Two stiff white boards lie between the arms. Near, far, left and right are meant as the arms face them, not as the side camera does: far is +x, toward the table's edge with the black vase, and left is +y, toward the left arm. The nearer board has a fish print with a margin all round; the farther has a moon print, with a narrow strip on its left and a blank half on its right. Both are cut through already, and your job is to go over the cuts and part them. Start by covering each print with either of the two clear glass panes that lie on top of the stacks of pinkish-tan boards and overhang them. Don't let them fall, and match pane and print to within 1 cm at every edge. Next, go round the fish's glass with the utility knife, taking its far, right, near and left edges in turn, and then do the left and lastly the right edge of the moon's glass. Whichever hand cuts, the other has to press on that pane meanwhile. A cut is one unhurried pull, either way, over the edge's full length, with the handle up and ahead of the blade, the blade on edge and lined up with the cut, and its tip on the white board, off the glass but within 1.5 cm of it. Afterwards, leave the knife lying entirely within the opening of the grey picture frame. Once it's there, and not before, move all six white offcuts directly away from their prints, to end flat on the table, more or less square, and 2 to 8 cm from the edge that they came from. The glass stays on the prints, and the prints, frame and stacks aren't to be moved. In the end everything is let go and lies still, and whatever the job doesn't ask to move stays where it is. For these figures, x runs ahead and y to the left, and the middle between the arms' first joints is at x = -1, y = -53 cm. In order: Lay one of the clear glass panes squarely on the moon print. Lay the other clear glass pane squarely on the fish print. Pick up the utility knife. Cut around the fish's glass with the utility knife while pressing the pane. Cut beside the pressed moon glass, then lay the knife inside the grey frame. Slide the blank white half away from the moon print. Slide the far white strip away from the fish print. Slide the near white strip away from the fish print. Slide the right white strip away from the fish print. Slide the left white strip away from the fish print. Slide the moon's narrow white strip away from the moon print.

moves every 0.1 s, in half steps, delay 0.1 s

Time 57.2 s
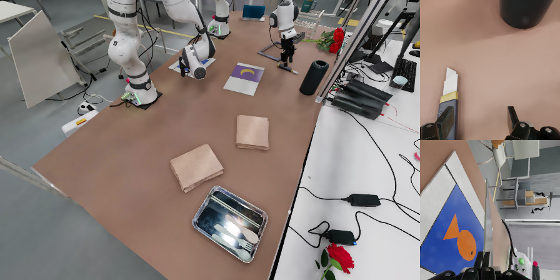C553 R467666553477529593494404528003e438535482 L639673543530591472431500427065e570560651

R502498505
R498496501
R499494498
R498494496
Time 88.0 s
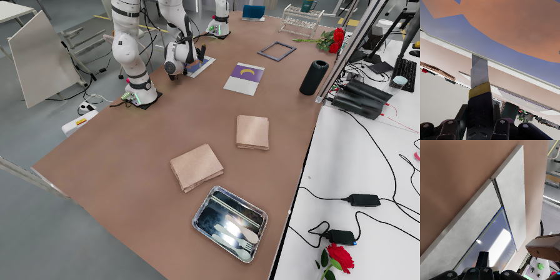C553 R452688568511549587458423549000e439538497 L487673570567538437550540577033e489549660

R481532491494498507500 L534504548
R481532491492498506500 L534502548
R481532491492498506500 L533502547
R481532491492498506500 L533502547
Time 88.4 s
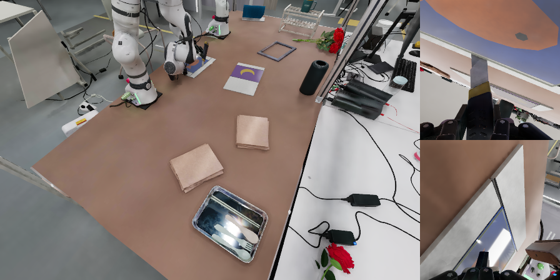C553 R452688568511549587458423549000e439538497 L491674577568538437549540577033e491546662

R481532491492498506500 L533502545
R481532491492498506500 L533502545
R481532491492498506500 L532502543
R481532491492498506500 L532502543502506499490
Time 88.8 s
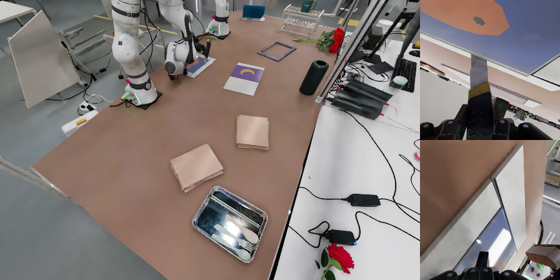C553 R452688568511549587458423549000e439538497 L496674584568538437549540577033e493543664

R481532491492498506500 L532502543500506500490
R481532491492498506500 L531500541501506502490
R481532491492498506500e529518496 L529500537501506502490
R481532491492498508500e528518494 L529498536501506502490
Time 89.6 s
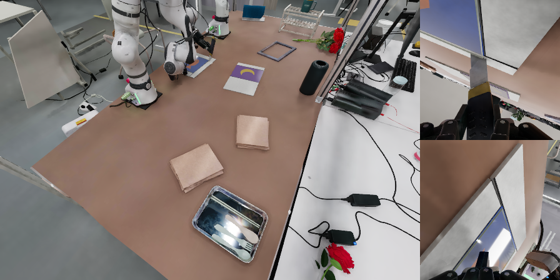C553 R452688568511549587459423549000e440538496 L505674596568538437549541577033e496539669

R480532489492498506500 L528490534500506500490
R480532489492498506500 L523470523501506502490
R480532489492498506500 L518450507499506503490
R480532489492498506500 L511442495497506503490
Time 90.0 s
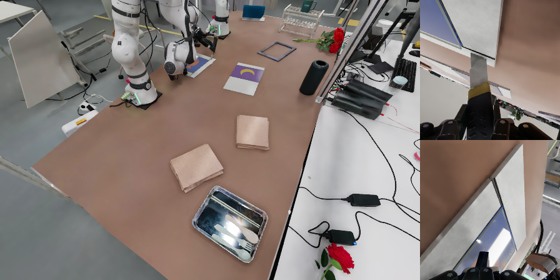C553 R452688568511549587459423549000e440538496 L509673602568538438549540578033e497536671

R480532489492498506500 L503440488497508503490
R480532489492498506500 L499454487498508501490
R480532489492498506500 L497468488502508499490
R480532489492498506500 L495480489501508497490
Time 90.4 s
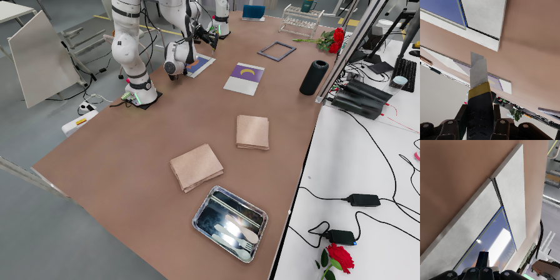C553 R452688568511549587458423549000e440538496 L511667602568538437548543577033e502532675

R480532489492498506500 L493488488501508497490
R480532489492498506500 L493490488501508497490
R480532489492498506500 L492490486501508497490
R480532489492498506500 L494490485501506497490
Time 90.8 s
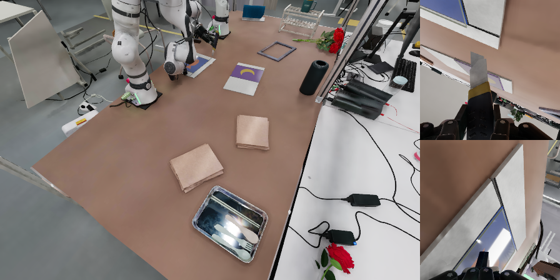C553 R452688568511549587458423549000e440538496 L511667603567538436548542577033e502531676

R480532489492498506500 L497490488
R480532489492498506500 L497492493
R480532489492498506500 L498494496
R480532489492498506500
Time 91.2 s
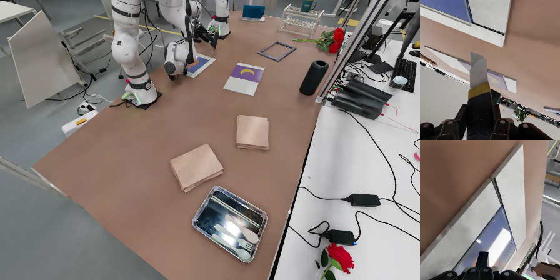C553 R452688568511549587458423549000e440538496 L510665601566538435550541576033e503531677

R480532489492498506500
R480532489492498506500
R480532489492498508500
R480532489492498508500
R480532489492498508500
R480532489492498508500
R480532489492498508500
R480524489492498508500 L516500497503492507490
R480516489492498508500 L535500496506484513490
R481494491492498506500 L583494490511464530490
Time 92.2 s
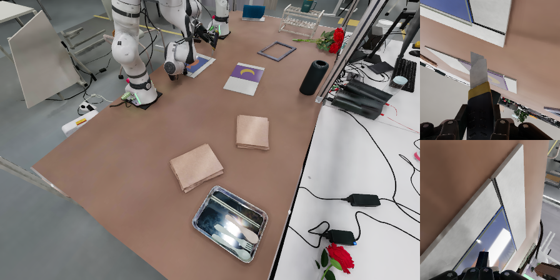C553 R452688568511549587458423549000e440538496 L511665601566539436550542576033e505530677

R481472491492498506500 L627488486517444545490
R478456501483486505500 L657482486522428556490
R478440510477476503500 L668476485521418563490
R481436530465456500500 L651478482515416565490
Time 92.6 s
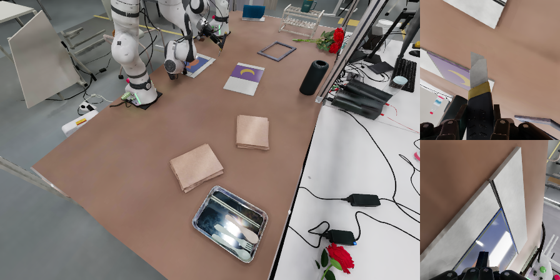C553 R451687569509552585459424551000e437537496 L528666599570558458520541589033e515527680

R482438545455440498500 L631486475511414565490
R485448550448430490500 L606498469505412561490
R487458556447428484500 L588508462503412557490
R488472547451426473500 L570516456500410555490
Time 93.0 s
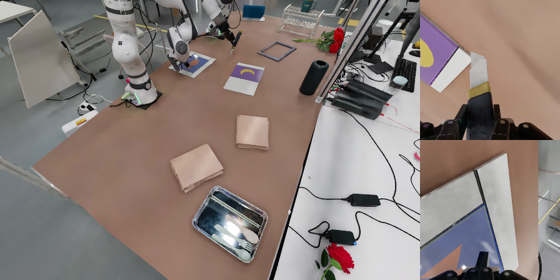C553 R450681575485568572443435550000e425531498 L551662597557582491467533588033e527524685

R490482537455426467500 L561522449499408553490
R493490529462424464500 L548528444499406548490
R496494526468424462500 L541532439500404544490
R498496525476422460500 L526532440502402540490
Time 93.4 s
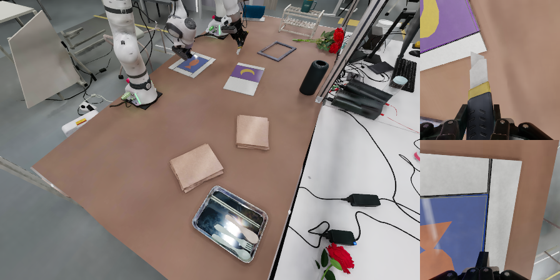C553 R449678582473585546417456533000e421530501 L561661593531595509424519562033e531525681

R498500525482422460500 L513530440503400538490
R500502524488418464500 L496528441503398536490
R500506526492416466500 L485524441504394535490
R500506524491414474500 L466522443508392534490
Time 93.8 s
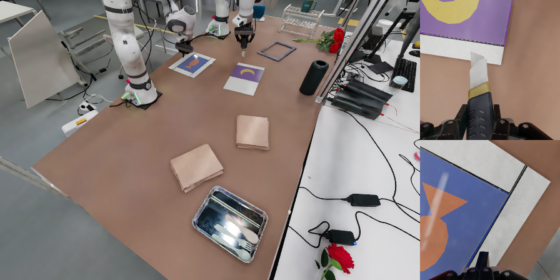C553 R449678585475593528403475497000e420531504 L565662587506599515402503518033e535529673

R499506522489410479500 L455520443510392533490
R499504518483408481500 L437518445514392531490
R500502515479408483500 L424518446516394532490
R500502511471410484500 L405516452519394533490
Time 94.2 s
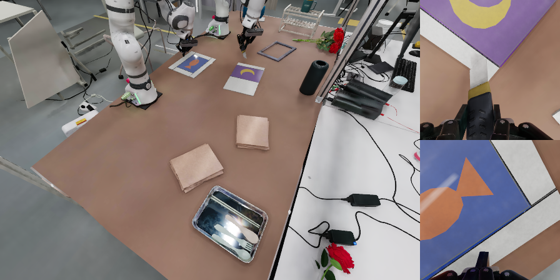C553 R449678588477597512412485455000e422533507 L560662581483598513407488465033e538532668

R501502508466412482500 L394516452522394534490
R505502507459418476500 L377512458524394535490
R507502506455422472500 L365510461527396536490
R511500504451428463500 L347508469528398540490
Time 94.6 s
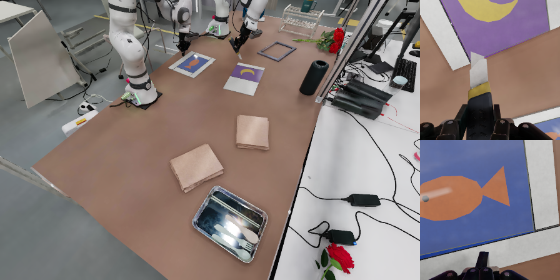C553 R448678588485598486438480424000e424536513 L546662576464593505439481423033e538533666

R515498504448434455500 L336508474529400542490
R519498505447442444500 L324508477530402544490
R522496506449446439500 L315504481530406544490
R525496507454452430500e466548582 L305500487531410545490
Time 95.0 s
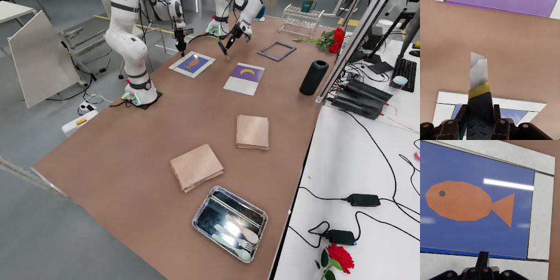C553 R449679587513591460463467413000e421541523 L524662571446584494487484402033e536533666

R527496508458454424500e460554583 L299498490530412548490
R528496510465458419500 L296500493528416549490
R527494512468460416500 L297504495526420550490
R525502517476466425500 L300510496524426551490
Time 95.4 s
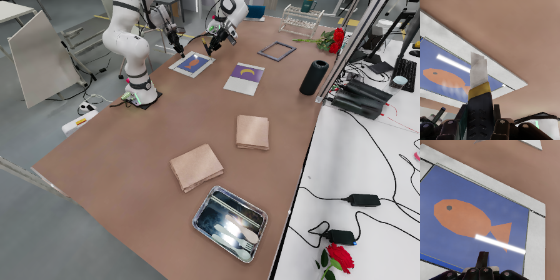C553 R451680584552568448472456415000e416548535 L494662569433570476531497405033e531532666

R522508521482470434500 L301514493521430552490
R520518526493478455500 L303522490518436551490
R520524526500486470500 L306534485515438550490
R520516526505492481500 L312546480515442548490
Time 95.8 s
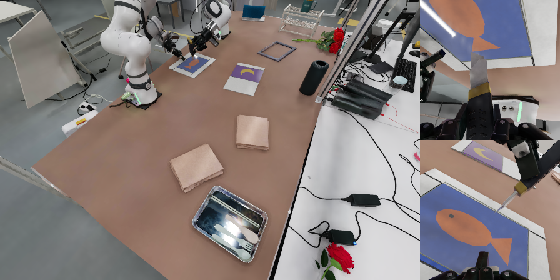C553 R451684583573545449471453417000e410558545 L464661569428555457560516421033e524533665

R520506526507494486500 L317552471512444547490
R516500528508494488500 L365556465510458537490
R511506526510492489500 L413560461508472527490
R509512525509492490500 L461550460505482517490
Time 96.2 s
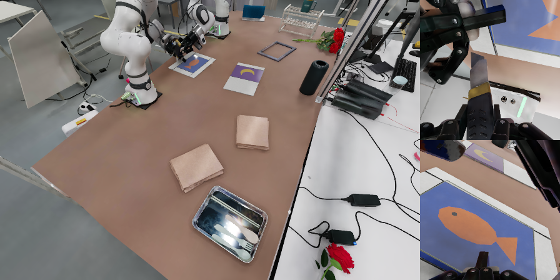C553 R452687584574542448470452417000e410562548 L440665571431543443571531437033e518538659

R508518523509492490500 L487538460503484512490
R508524523509492490500 L493524464502488510490
R508528523509492490500 L491516469502488510490
R506530524509492492500 L490512472502490510490
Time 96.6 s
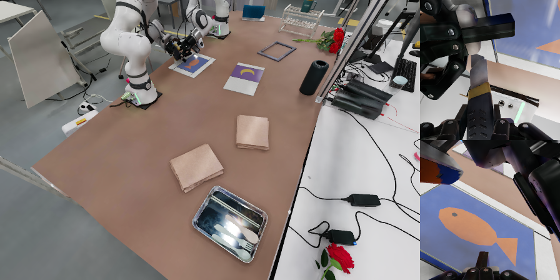C553 R453687584575541448470452418000e410562548 L439669569431542441572534440033e517542654

R506532524512492493500 L491514474502490510490
R506532524512492493500 L491514474502490510490
R506532524512492493500 L490516476502490510490
R506532524510492493500 L490516476502490510490
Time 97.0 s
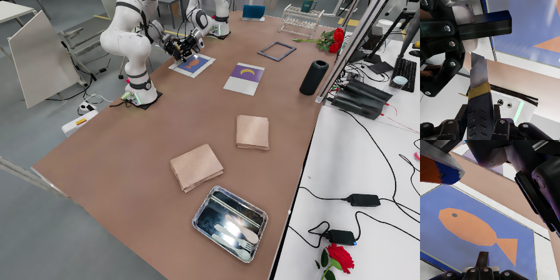C553 R453687584575540448469452418000e410563549 L439669568431542441573534440033e517542654

R506532524511492495500 L490516476502490510490
R506532524511492495500 L490518478503492507490
R506532524511492495500 L493516484502496504490
R506532524511492495500 L495510489
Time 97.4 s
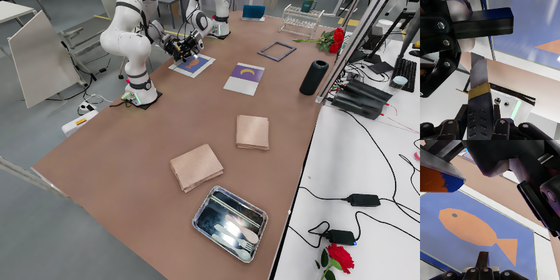C553 R453687584575540448469452418000e409563549 L438670566432540439573537443033e517543652

R506532524511492495500 L498502495
R506532524511492495500 L498498501
R506532524511492495500 L500494504
R506532524511492495500 L499494507
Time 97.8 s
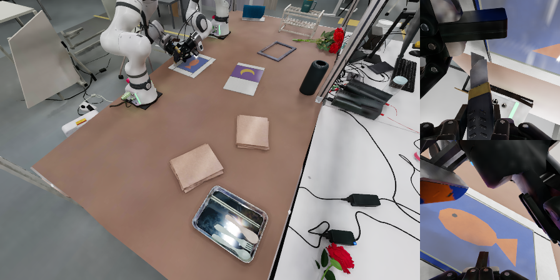C553 R453687584575540448469452418000e409563549 L438672564432540438573537443033e517545650

R506532524511492495500 L501494506
R506532524511492495500 L502494504
R506532524511492495500 L503494503
R506532524511492495500 L503494503
